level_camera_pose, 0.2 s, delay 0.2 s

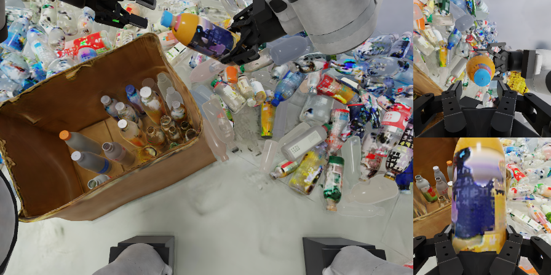R 39 496 383, -73 68 4, 6 0 100, 62. L -136 393 389, 86 50 -4, 50 -87 -2, 52. Camera 938, -1 96 29, 100 1 0
R510624346427568504506500600062 L466598347586550496550413498052

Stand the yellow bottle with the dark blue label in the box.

R509623345425567503504501600022
